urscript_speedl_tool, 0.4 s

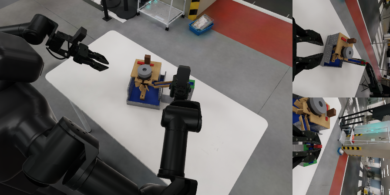R 161 755 634, 18 42 89, 98 0 -20, 12. L -207 774 725, 76 65 5, 6 0 -100, 26. Camera 976, -1 83 56, 100 1 0

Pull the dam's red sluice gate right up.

speedl(in_tool([0.026, -0.002, -0.012, 0.00, 0.00, 0.00]), a=5) # right
rq_move(255) # right
speedl(in_tool([0.000, 0.000, 0.000, 0.00, 0.00, 0.00]), a=5) # left
rq_move(184) # left
